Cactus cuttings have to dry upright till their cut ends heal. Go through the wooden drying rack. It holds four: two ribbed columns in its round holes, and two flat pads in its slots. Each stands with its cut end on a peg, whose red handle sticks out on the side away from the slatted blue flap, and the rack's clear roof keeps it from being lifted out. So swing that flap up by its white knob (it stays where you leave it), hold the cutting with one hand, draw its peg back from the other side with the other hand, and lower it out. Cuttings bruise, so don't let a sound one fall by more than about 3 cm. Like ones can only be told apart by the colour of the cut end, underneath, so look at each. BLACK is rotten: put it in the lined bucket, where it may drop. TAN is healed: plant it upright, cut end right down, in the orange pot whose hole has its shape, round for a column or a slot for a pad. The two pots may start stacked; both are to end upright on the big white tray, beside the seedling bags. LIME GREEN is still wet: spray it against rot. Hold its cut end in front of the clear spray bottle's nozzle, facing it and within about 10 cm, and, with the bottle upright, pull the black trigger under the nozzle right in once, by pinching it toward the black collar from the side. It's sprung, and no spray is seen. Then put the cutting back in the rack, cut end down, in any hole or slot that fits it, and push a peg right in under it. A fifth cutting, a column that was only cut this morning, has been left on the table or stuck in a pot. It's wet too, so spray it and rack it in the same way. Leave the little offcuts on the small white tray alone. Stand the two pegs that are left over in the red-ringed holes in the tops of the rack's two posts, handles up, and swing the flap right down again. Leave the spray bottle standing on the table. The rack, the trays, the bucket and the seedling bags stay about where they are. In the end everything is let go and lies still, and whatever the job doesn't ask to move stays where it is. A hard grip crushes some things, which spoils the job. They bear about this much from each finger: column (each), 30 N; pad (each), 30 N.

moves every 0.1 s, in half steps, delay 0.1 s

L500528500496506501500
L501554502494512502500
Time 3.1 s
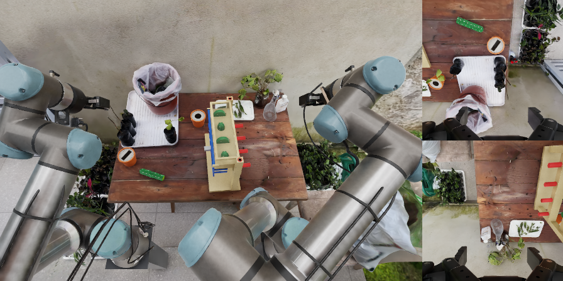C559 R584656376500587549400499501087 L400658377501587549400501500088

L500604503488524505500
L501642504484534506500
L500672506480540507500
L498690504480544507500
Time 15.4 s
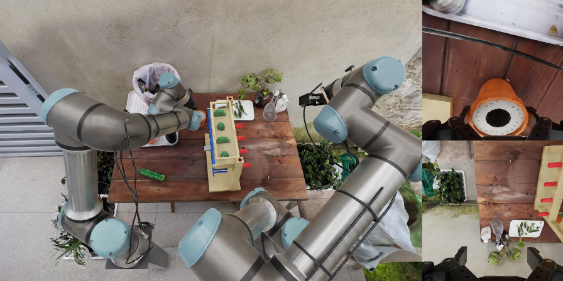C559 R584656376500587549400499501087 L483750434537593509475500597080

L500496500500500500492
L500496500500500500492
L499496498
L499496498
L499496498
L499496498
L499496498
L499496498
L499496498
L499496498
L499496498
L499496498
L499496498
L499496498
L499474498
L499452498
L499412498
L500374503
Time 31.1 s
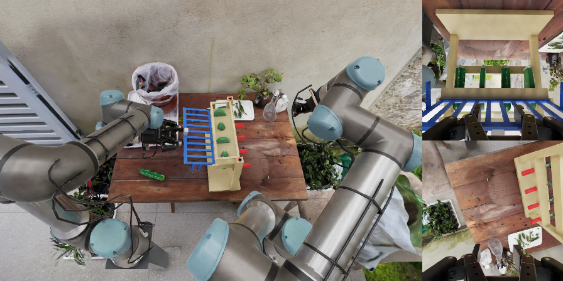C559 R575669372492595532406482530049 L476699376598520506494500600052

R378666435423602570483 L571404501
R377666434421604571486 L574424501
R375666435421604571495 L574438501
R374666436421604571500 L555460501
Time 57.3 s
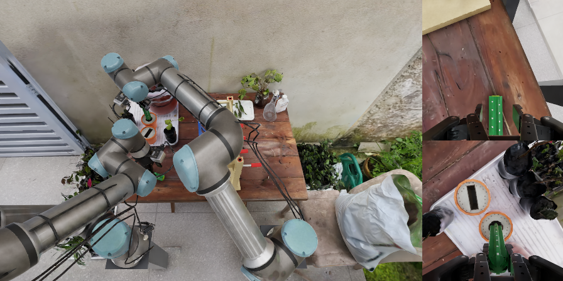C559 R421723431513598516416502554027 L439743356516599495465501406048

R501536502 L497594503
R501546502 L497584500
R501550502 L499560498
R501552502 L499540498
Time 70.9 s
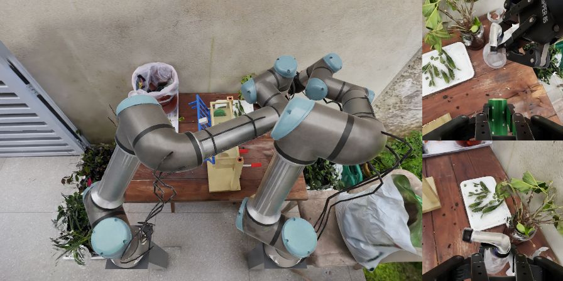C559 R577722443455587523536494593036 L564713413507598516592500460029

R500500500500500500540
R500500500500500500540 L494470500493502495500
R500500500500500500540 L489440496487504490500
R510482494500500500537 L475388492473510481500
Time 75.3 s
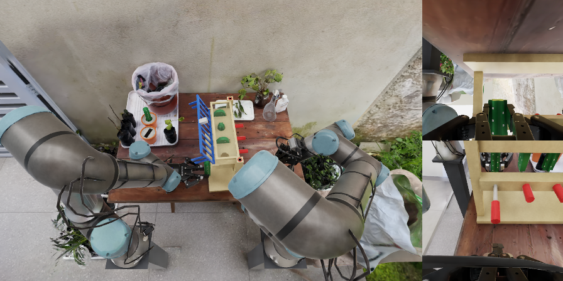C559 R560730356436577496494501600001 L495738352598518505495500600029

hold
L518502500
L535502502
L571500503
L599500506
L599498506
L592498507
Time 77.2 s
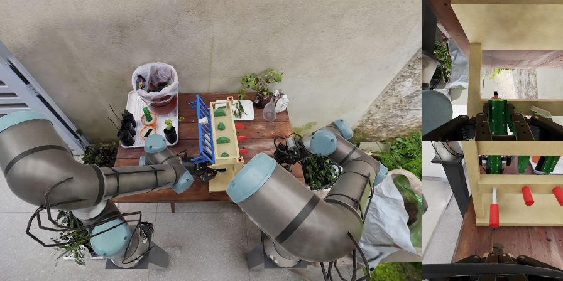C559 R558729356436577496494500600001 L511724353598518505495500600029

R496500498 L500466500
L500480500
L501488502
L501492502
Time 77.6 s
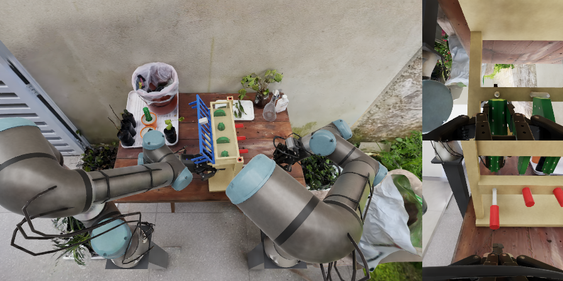C559 R557729356436577496494500600001 L511719353598518505495500600029

L501496502
hold
hold
hold
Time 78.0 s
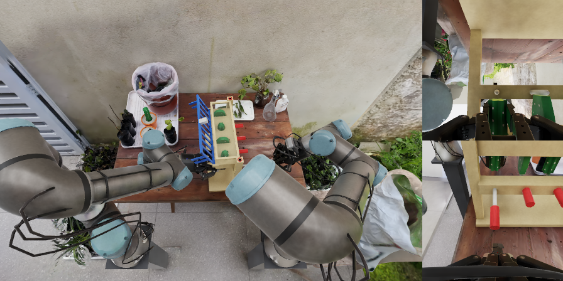C559 R557729356436577496494501600001 L511718353598518505495500600029

hold
R487498500
R473496499
R451490497
R431486495
R417484494
R407482495
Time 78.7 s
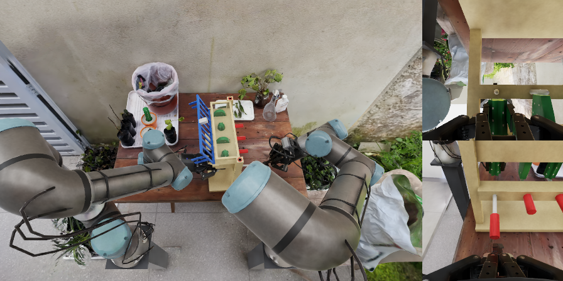C559 R552728356436577496494501600001 L511718353598518505495500600029

R417484494
R429486497
R453490497
R470494499
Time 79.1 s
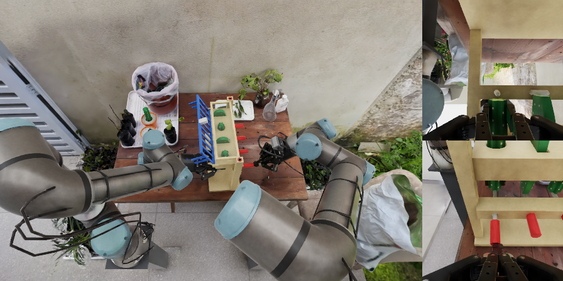C559 R542726355436577496494501600001 L511718353598518505495500600029

R484496500
R492498499
hold
hold
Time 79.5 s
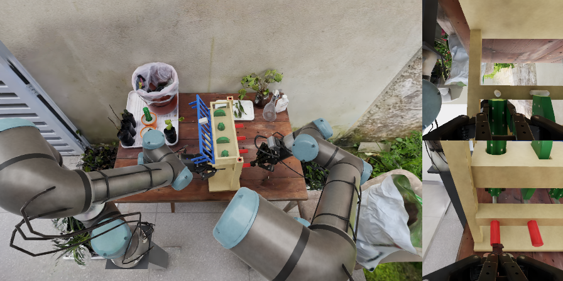C559 R539726355436577496494501600001 L511718353598518505495500600029

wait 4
R513488503 L500504500
R523474502 L500508500
R516456547503500500530 L500508500
R508440590502500499530 L500508500
R495444606502500499530 L500504500499500498522
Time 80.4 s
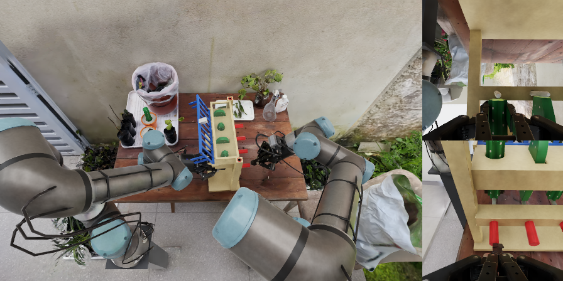C559 R540723357436577496494500600001 L511719353598518505495500600029

R485452609500500500530 L500502500499500498522
R486468582500500500522 L500502500499500498522
R491480555500500500508 L500502500500500500522
R494490531 L483502499500500500515
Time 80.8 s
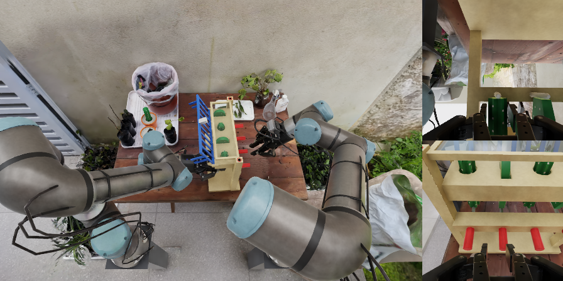C559 R539717368436577496494500600031 L511719353598517505495500600043

R499496517 L467502499
R502498509 L438500507500500494500
R502498506 L416498518501498489500
R503500503 L410494555504496471486
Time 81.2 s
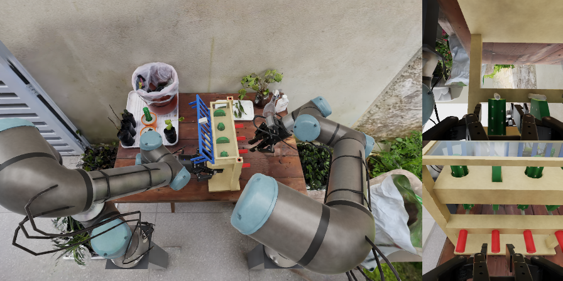C559 R538716371436577496494500600031 L508720353598517505495501600050

L410494589503496453486
L425494594504496452486
L438496588504496455490
L455498561504498468492
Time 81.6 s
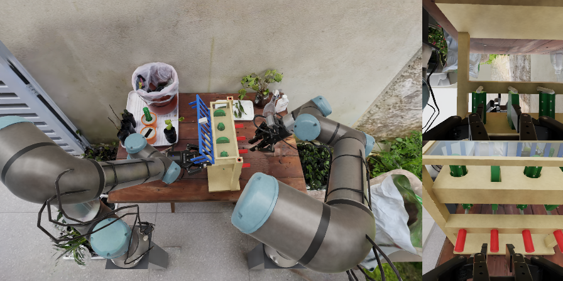C559 R539716371436577496494500600031 L497719363600498507493501600036

L472498539503498479500
L485498520501500489500
L492498509
L497500505
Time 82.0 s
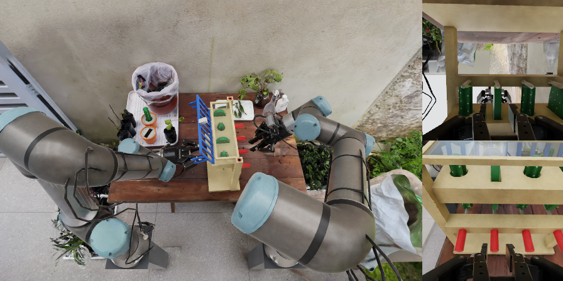C559 R539716371436577496494500600031 L494719368599490507493500600036

hold
hold
hold
hold
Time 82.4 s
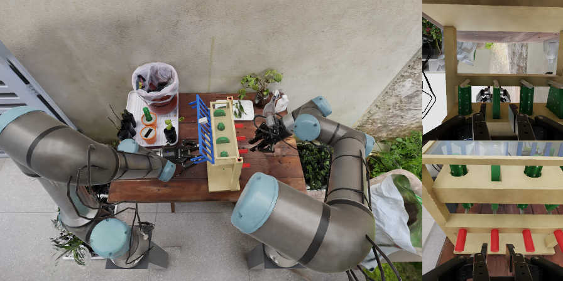C559 R539716371436577496494500600031 L493719368599489507493501600036

hold
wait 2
R482520500 L520500499
R465542498 L538500502
R448562497 L565500503
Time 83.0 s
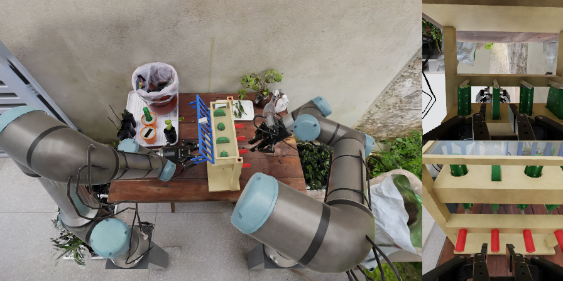C559 R538717371436577496494500600031 L494719368599489507493501600036

R435574497 L585500505
R448560497 L593502505
R462542498 L599502506
R477524498 L576502504
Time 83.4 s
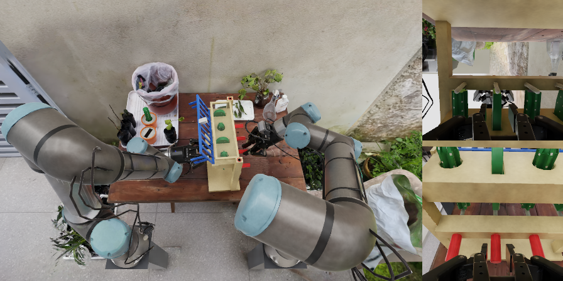C559 R532724371436577496494500600031 L503719369599489507493500600036

R489514499 L552502503
R494506500 L530502501500498500479
R497504500 L516500500500498500479
L507500499500498500479
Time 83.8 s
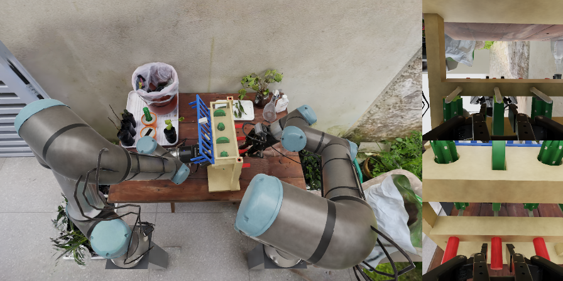C559 R530727371436577496494500600031 L510719369599489508492500600036

hold
L502500499500500500486
hold
hold
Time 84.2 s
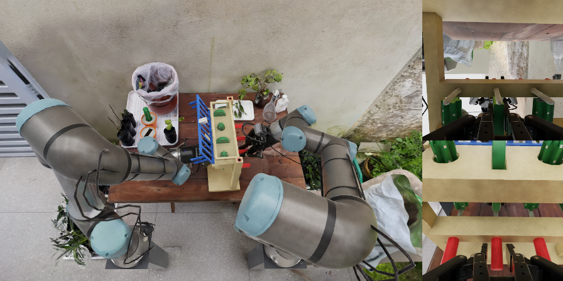C559 R530727371436577496494500600030 L511719369599489508492500600016

hold
hold
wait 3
L498496501
L498492501
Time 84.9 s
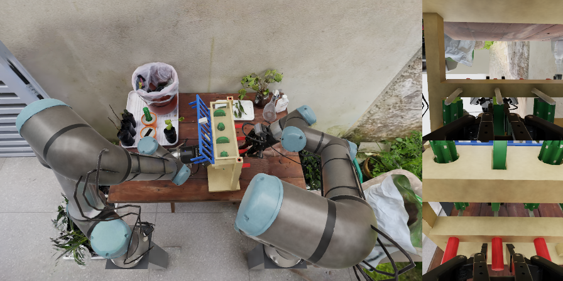C559 R530727371436577496494500600030 L511719369599489508492500600016

L498492501
L500494503
L501496502
hold
hold
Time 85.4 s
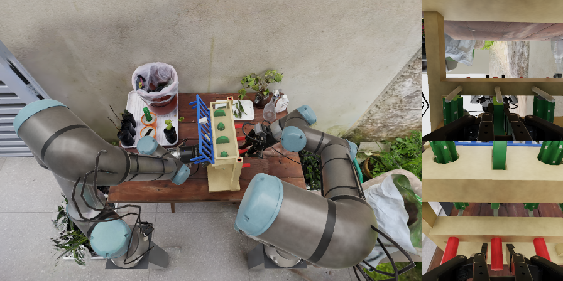C559 R530727371436577496494500600030 L510718369599489508492500600016

hold
L501502502500500500513
L501506502500500500513
L501506502500500500513
L501508502500500500513
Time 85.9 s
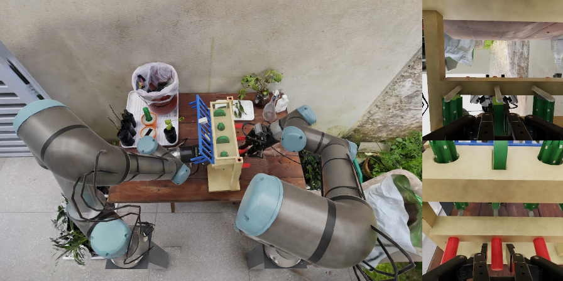C559 R530727371436577496494500600030 L511718369599489508492500600018

L501506502500500500494
L500504500500500500486
L500504500500500500486
L500504500500500500486
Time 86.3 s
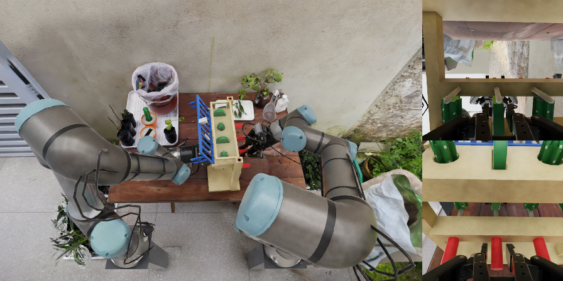C559 R530727371436577496494500600030 L511719369599489508492500600026

L500504500500500500492
hold
hold
hold
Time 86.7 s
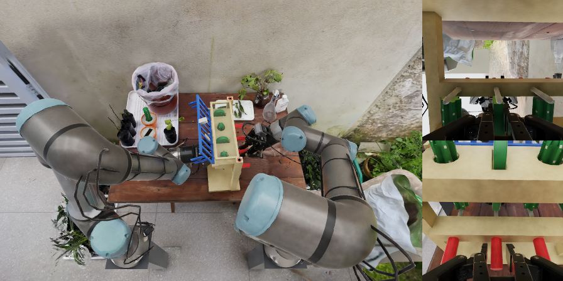C559 R530727371436577496494500600030 L511719370599489508492500600015

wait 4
L499498498
L499494498
L499494498
L499494498
L500494500
L500496500
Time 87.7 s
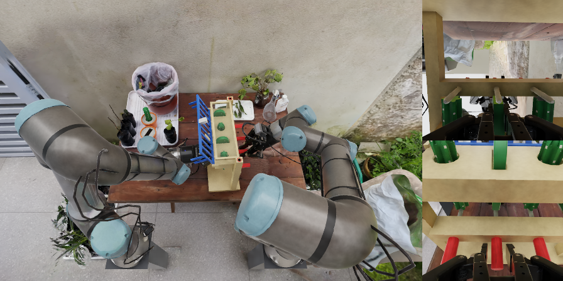C559 R530727371436577496494500600030 L511719369599489508492500600015

hold
hold
hold
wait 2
R500500500500500500470
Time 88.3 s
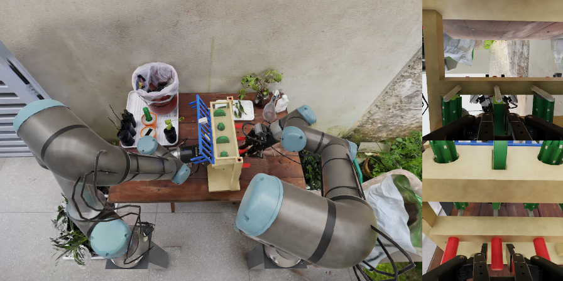C559 R530727371436577496494500600030 L511718369599489508492500600015

R500500500500500500470
R500500500500500500470
hold
R500500500500500500478
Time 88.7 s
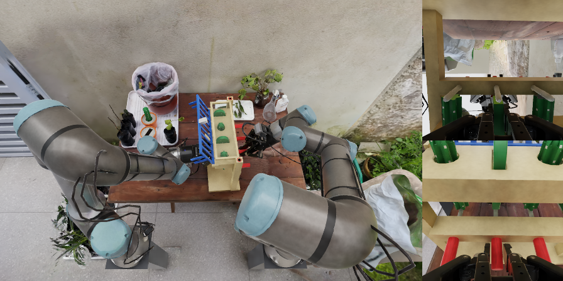C559 R530727371436577496494500600016 L511718369599489508492500600015

R500500500500500500484
R500500500500500500484
R500500500500500500484
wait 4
R511500501
R520500502
R528500502
R534500503500504500490
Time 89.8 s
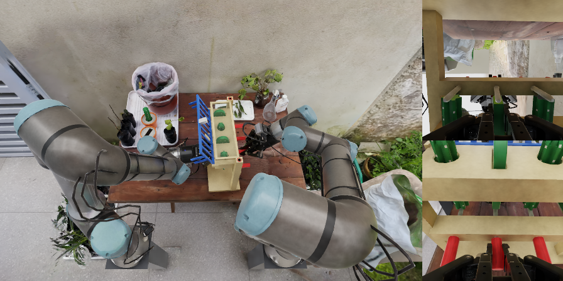C559 R531727371436577496495500600016 L511718369599489508492500600015

R534500503
R532500504
R527498504
R525498502
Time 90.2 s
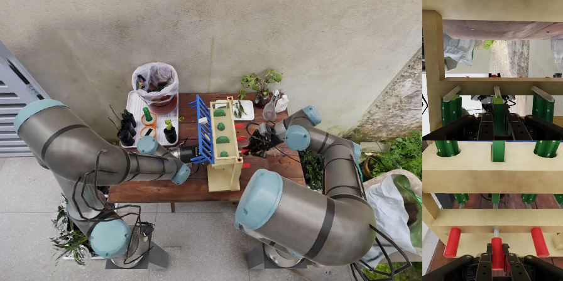C559 R534727371436576497496500600016 L511718369599489508492500600015

R524498504
R523498502
R521500503
R520500502
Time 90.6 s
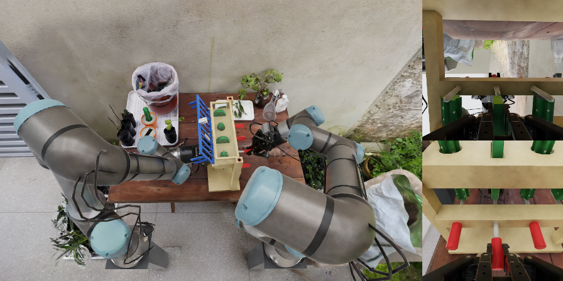C559 R537727371436576497496500600016 L511718369599489508492500600015

R518500503
R515500503
R515500503
R513500503502498499490
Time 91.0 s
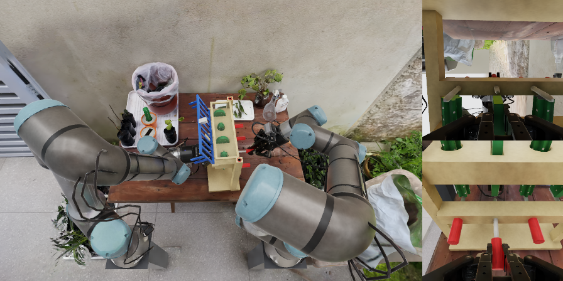C559 R539727371436576497496500600016 L511718369599489508492500600015

R513498503
R513498503502496499490
R511498501
R511500501
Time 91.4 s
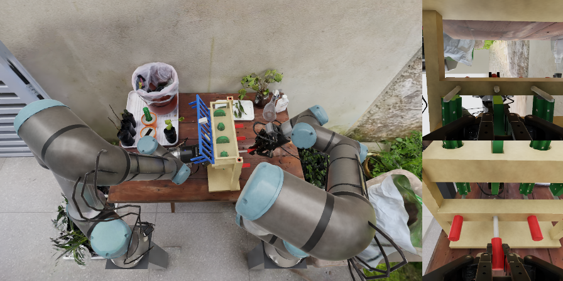C559 R540727371436577497495500600016 L511718369599489508492500600015

R511500501
R511500501
R511500501499502498490
R510500502499504498490
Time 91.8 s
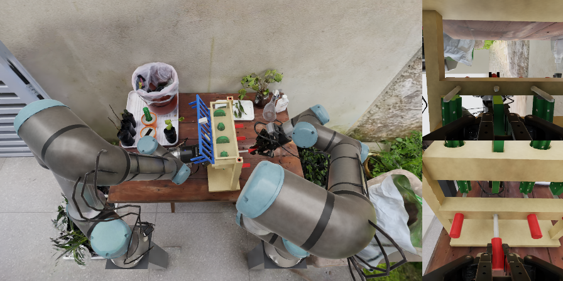C559 R541727371436577497495499600016 L511718369599489508492500600015

R510500502499506498490
R510500502500506500490
R510500502
R507500502
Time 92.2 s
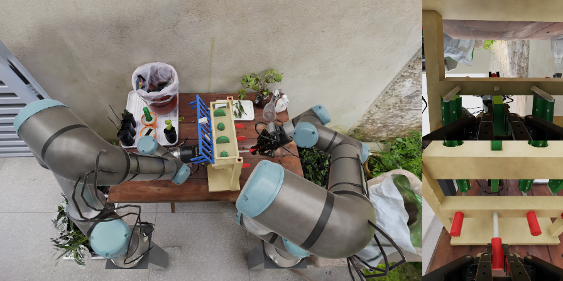C559 R542727371436577498496500600016 L511718369599489508492500600015

R504500502
hold
hold
hold
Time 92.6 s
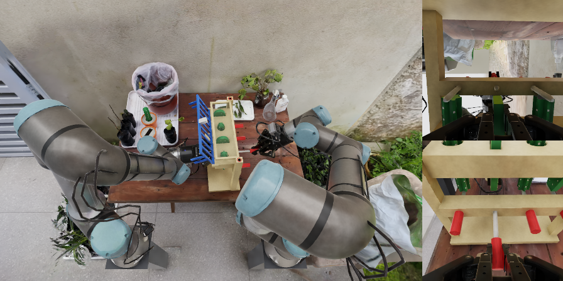C559 R543727371436577498497500600016 L511718369599489508492500600015

hold
R500498503500500500518 L500514500500500503500
R500498503500500500518 L497528500
R500498503500500500518 L492554499500500513500
R501498502500500500518 L489578499498500520500
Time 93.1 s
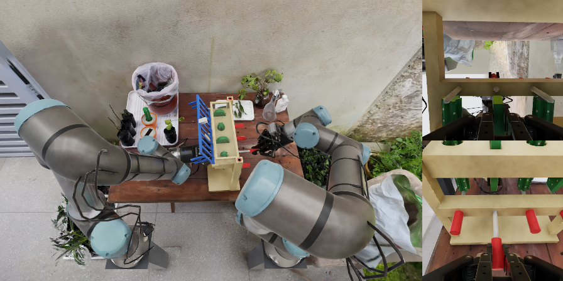C559 R543727371436577499498500600017 L511719369599490508492500600015

R517480501500500500517 L483594499498500528500
R531464500 L482602500497500531500
R561436520500508497500 L482592500498500528500
R587412539500518494500 L484578500498500525500
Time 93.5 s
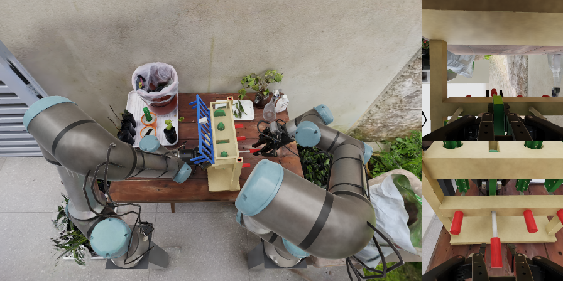C559 R544725372436577499498500600034 L509729369600500508492500600015

R609402573499532490500 L489554499499500517500
R623396600497544487500 L493534501499500511500
R626406629498548486500 L472518498499502508500
R625418649497550484500 L449510498501502510500
